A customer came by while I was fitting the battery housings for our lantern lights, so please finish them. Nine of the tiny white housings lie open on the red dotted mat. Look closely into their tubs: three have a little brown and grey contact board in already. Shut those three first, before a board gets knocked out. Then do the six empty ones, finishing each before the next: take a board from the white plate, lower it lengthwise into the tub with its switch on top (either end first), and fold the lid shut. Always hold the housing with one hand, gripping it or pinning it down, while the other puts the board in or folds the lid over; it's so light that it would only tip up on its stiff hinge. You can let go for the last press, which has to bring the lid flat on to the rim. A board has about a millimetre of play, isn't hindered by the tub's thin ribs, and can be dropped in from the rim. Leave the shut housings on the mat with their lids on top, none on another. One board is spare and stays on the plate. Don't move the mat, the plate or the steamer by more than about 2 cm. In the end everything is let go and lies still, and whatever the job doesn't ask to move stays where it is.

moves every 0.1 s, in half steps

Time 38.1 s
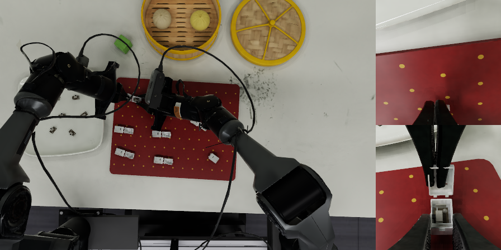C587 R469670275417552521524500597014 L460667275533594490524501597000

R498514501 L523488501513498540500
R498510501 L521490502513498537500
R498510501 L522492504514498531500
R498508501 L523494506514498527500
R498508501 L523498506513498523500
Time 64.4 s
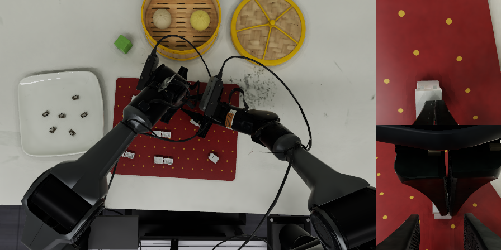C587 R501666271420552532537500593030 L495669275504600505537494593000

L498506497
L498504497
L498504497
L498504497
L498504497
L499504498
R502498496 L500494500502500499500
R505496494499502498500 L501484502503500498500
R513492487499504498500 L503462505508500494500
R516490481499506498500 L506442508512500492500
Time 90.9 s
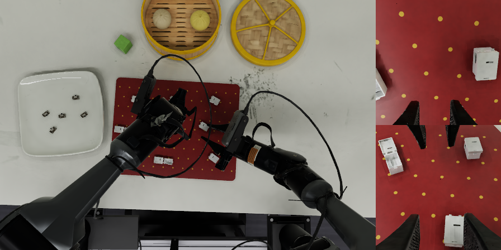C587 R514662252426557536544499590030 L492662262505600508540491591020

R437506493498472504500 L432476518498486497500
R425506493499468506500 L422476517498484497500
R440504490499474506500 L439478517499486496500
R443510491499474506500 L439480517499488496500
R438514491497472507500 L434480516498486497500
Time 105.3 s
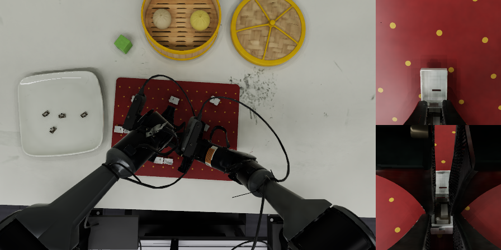C587 R489671248421552532538501593015 L485670250497600498538503592009

L501462502505500494492
L501466502
L498474501
L497486499500500500492
L497492499
L498498501
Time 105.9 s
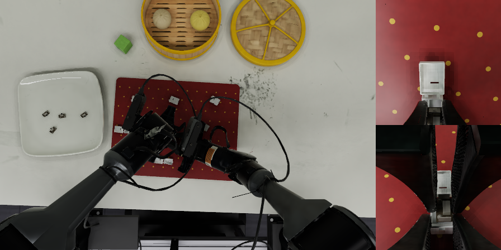C587 R489671248421552532538501593015 L485668250499600499539502592009

L498502501498500501492
hold
L498500501
L499498503
L499498503500500500492
L499500503
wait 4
L499498503500498500514
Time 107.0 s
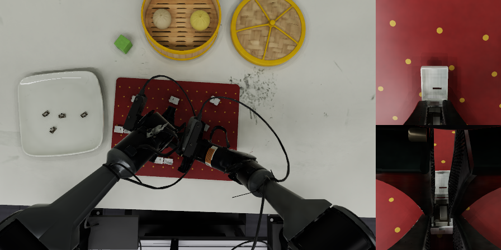C587 R489671248421552532538501593015 L485670250497600497539503592010

L499498503500498500508
L499498503499498498505
L502500506
L501498504
L499498506
L501498504
hold
L502486506503500498500
L506472508505500494500
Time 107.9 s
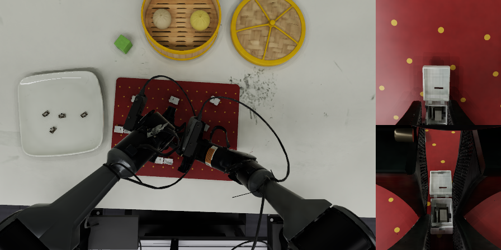C587 R489671249421552532538501593014 L485670250497600497538504592017

L504468509506500491500
L501464509507500488500
L490468507501500480483
L476478504494502473483
L465486502488502469500
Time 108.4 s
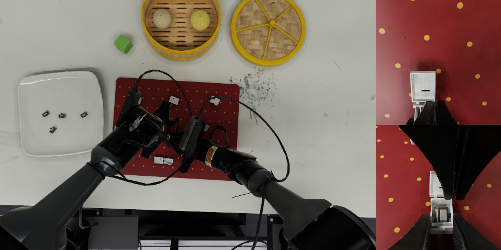C587 R489671249421552532538501593014 L483668253509600497538499593000

L464488500486502466500
L466488499485504464500
L468488500487504463500
L482486498492504474500
L485486496493504476500
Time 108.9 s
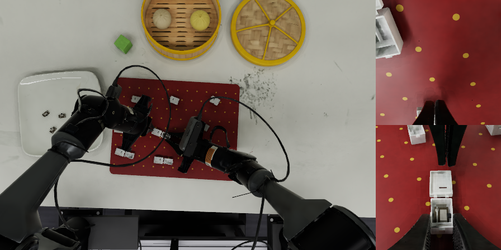C587 R489671249421552532538501593014 L476668255530595489537499593000

L487488495491504477500
L490488492492504481500
L497496488493504486500
R500498500 L502502482492504488500
L504502481492504491500
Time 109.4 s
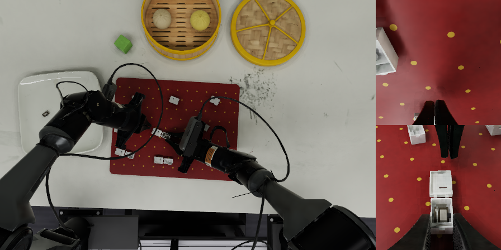C587 R489671249421552532538501593014 L474669256539591487537498593000

R500492500 L506502484493504493500
R501486502 L507502485494502495500
R500486500 L507500485495502496500
R500488500 L505500487497502495500
R500490500 L505498487
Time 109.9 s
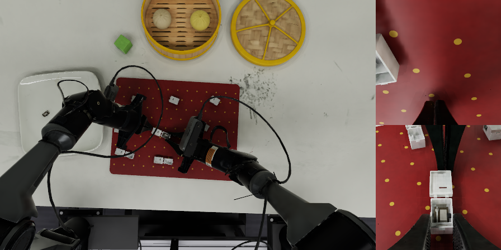C587 R489670249421552532538500592014 L475671255541590485537499593000

R500492500 L505496489
R500494500 L505494489
L503492491
L503490491
L504490488
L502490489
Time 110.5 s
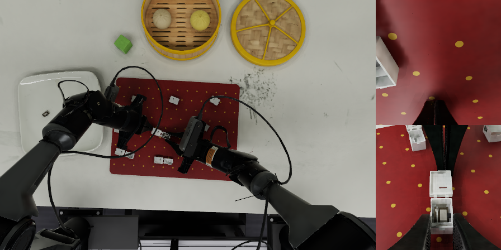C587 R489669249421552532538501593014 L475672255542590485537498593000

L503490491
L502492492
L503492493
L502494496
L502496499
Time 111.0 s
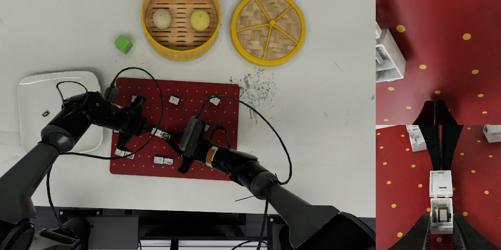C587 R489669249421552532538501593014 L475671254542589484538499593000

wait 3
L504500499
L508500497
L515498494
L522498490
L519498492
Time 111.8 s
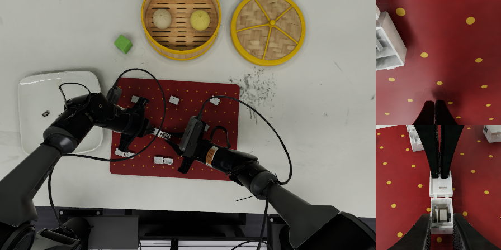C587 R489669248421552532538501593014 L477670253542589483539499592000

L512500497500500500500
L511492498
L508486497
R498500501 L509480496
R498500501 L509476496501502502500
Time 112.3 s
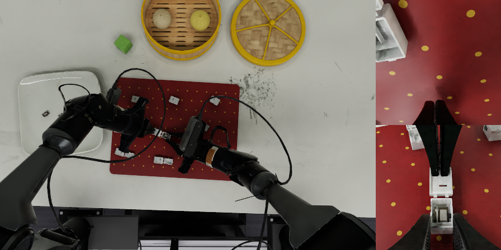C587 R489669248421553532538501593014 L477669253543589484537499593000

R498506501 L515478494502502506500
R498510501 L519482492503502512500
R498514501 L520488491507502522500
R498516501 L520494491510502529500
R500516500 L519496496514500534500
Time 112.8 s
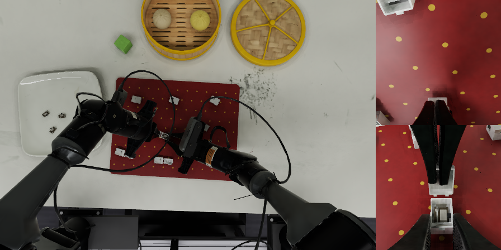C587 R489670248420552531537501593014 L481666250532594486539501592000

R501514502 L520496501518498536500
R501512502 L521496502518498534500
R501510502 L523498501517498532500
R501510502 L523502501515500526500
R501510502 L523508499511500524500
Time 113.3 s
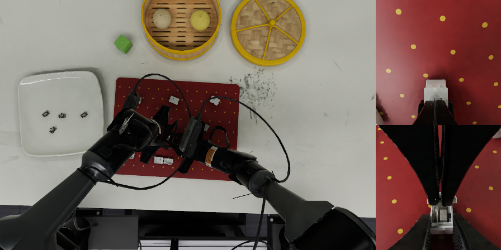C587 R489671248421552531537501593014 L486665249512599495538500592000

R501508502 L516510499510500522500
R501504502 L513506501509500520500
L507502503507500514500
L503500505505500511500
L502502506503500508500
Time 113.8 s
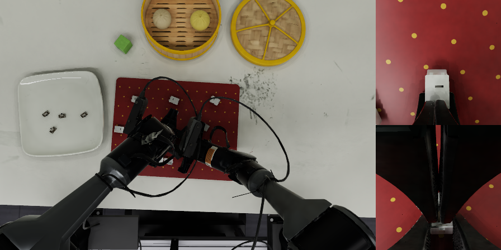C587 R489671248421552532537501593014 L488665248503600499538500593000

L502504506502500506500
R502500499500500500516 L501508504
R504498499500500500516 L501510504
R512488497500500500512 L502518506
R520482494 L502524506
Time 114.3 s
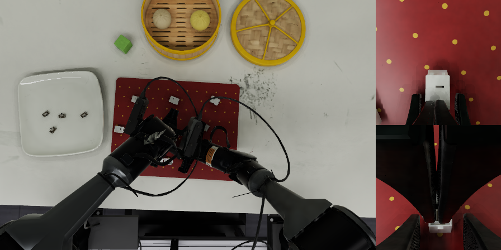C587 R490671248421552532538501593029 L488666248502600498537501593000

R520480491 L502522506
R518478490 L502520506
R518480490 L501520504
R518480490 L501520504
R518482490 L501520504
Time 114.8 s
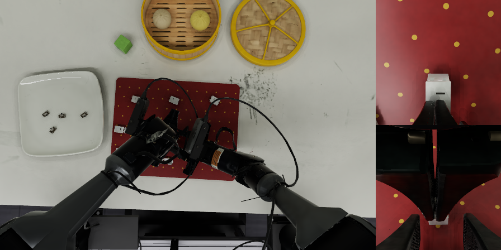C587 R492668247420551532538500593029 L488668248501600498537501593000

R514486493 L499518506
R516488491 L499516506
R516488491 L499514506
R514490493 L499512506
R511494495 L499512506
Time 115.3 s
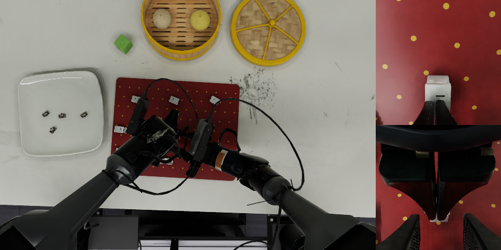C587 R494665247420551532537500593029 L488669248501600498537501593000

R507496495 L499512506
R507498495 L499510503
R507498495 L501506502
R507498495 L501504502
R505498497 L501504502
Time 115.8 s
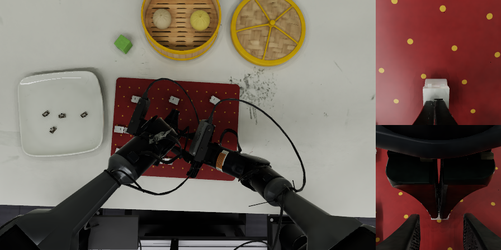C587 R495665246420551532537500593029 L488669248500600499538501592000

L501504502
L501504502
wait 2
R499498498 L502492503503500498500
R498496494500498500500 L503482505507500495500
R497492488500494500500 L506468508509500492500
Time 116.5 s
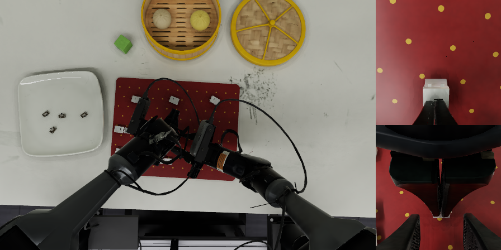C587 R495665246420552532537501593029 L488669248501600500538499592000

R494488480500490500500 L508454509510500490500
R493488476500488500500 L478456510507494493521
R493488476500488500500 L447462515504488495521
R493494478500488500500 L421470515502484496514
R494498480500490500500 L410474518501482497500
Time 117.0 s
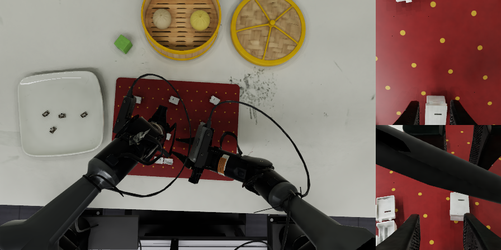C587 R494663242418552526531500595029 L480665251503600503532496595020

R492502481500492500500 L412474517501482497500
R494500487500494500500 L440476512501488497500
R493500486501492502500 L440478512501488497500
R491502484501492502500 L432478510499486498500
R491502480499490503500 L419478512499482498500
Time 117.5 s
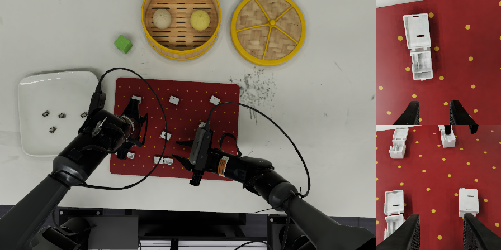C587 R494663240418553523528500596029 L465663255502600504522496597020

R491502484499492503500 L440478507499486498500
R490504482499492503500 L440480507501486497500
R489506481499492503500 L434482506499486498500
R489508481498490501500 L418482508499484498500
R490508482500490500500 L440482505498488497500
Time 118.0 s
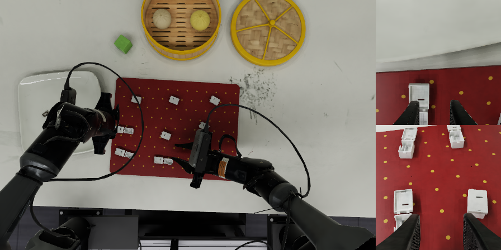C587 R494663238417552521524500597029 L450662258501600504511496599020

R489510481500490500500 L439484503498488497500
R489510481498492501500 L435488504498484497500
R488512479498490501500 L421488505498482497500
R490510482499492503500 L441488502499486498500
R492512481499490503500 L442488504499488498500
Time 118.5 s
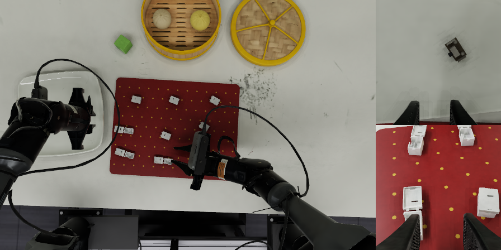C587 R493664236417552518521501598029 L437662260500600503501497600020

R491512480501490502500 L435490504499486498500
R491512480500490500500 L420492507497484499500
R491510484500492500500 L440492505496486498500
R490510482498492501500 L448492506498488497500
R490510482498492501500 L451492507499490498500
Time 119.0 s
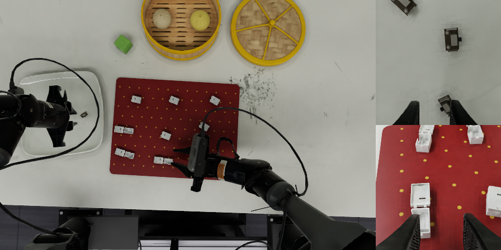C587 R493665235416552515518500598029 L423663262499600502492498600020

R490510482498492501500 L452492508499490498500
R491510484501492502500 L458490507499490498500
R491510484501492502500 L466490507499492498500
R493508486501492502500 L473488504499494498500
R493508486498494501500 L478488503
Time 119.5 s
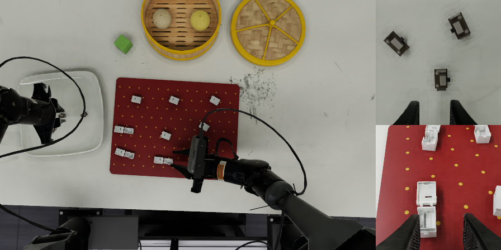C587 R493666234416552514516500599029 L416664263499600501486499599020

R493506486498494501500 L481488501501496497500
R494508487498494501500 L482488502501496497500
R494508487498494501500 L482488502501494497500
R494508487 L483488504
R492506488 L489488502
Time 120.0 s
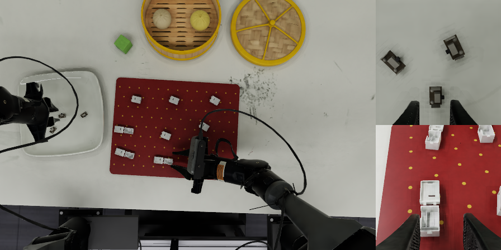C587 R492666233416552512515500599029 L412664264499600501484499599020

R493506490 L496488501
R494504492 L500488500
R497502495 L502486499
L502486499
L503488501
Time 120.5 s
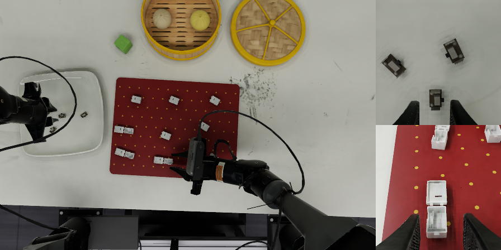C587 R492667232415552511513501599029 L411664264500600500483500599020

L503490501
L501492502
L500494500
hold
hold
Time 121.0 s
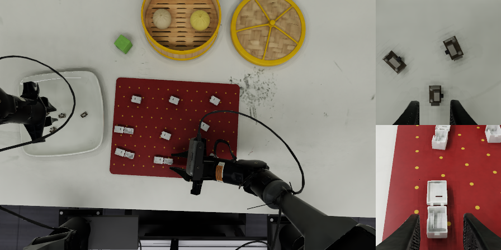C587 R492667232415552511513501599029 L411663264500600501483499599020

hold
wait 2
R497506499 L501512502
R496510498 L501522502
R493518497 L501536502
R493524500 L502550499
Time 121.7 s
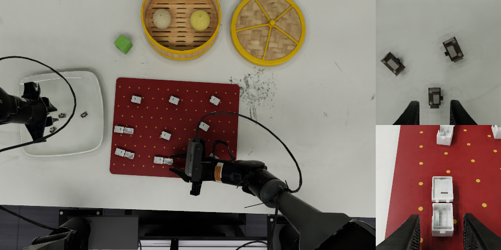C587 R491669231415552509511501599029 L411665264500600501483499599020

R494520502 L502550499
R498512504 L502542499
R498502504 L502528499
R499500506 L502518499
R501498504 L503514498
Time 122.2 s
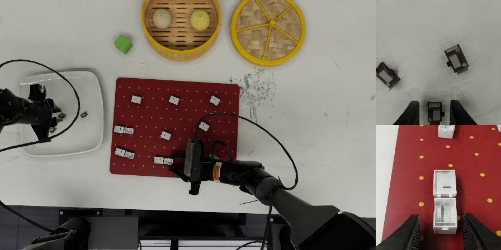C587 R491671230415552509512501599029 L411669264500600501483499599020

R501498504 L503514498
R501498504 L503514498
R501498504 L503512498
R499500503500504500479 L502510499
R499500503500502500479 L502506499
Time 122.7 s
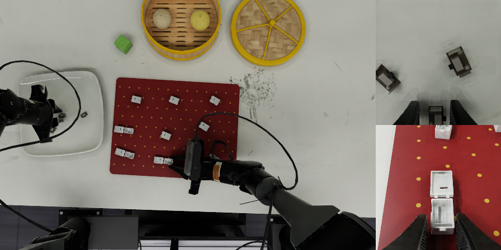C587 R490671231415552511513501599017 L411671264500600501483499599020

R500500500500502500489
R501500497500500500494
R501500497500500500494
R499500498500500500494
hold
R500500500500504500490
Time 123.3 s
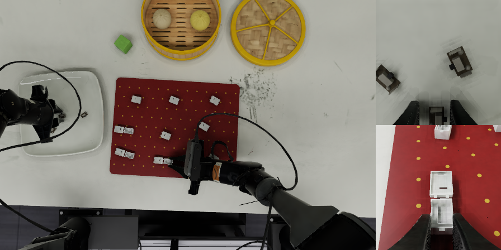C587 R490671231415552511514501599014 L411671264500600501483499599020

R501498497500518500490
R499498496500530500490
R499498496500542500490 L500500500498500501480
R501498497500548500490 L500500500498500501480
R502500499500550500490 L500490500500500500492
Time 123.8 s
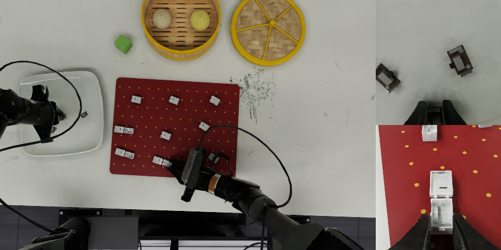C587 R489671229420551530536501593014 L412671264500600500483500599009

R502500499500548500490 L500482500500500500492
R503500501502536499490 L519464492500506500492
R506500501499524498490 L542446483500514500492
R504500502499512498490 L540450484501512502492
R504500502 L550460478499516503492
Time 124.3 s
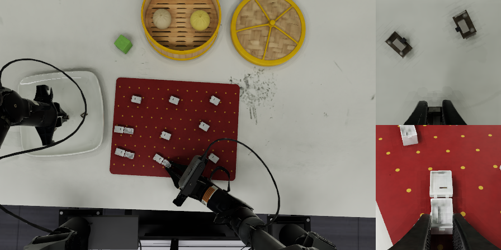C587 R489671229427551545553501585014 L417665262500600501489499599009

L560470471498518501492
L572474463498522501492
L577480460497524502492
L577486460497524502492
L577490460498526504492
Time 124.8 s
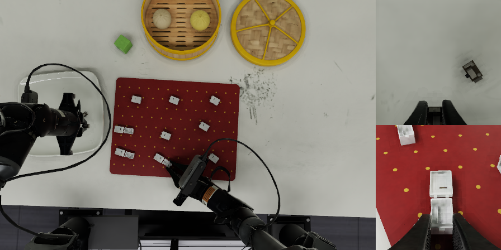C587 R490671229428552546554501584014 L434662256501600499505501600009

L550492470499518503492
L548492472499518503492
L556494469499520503492
L570494464499524503492
L550494473499518503492
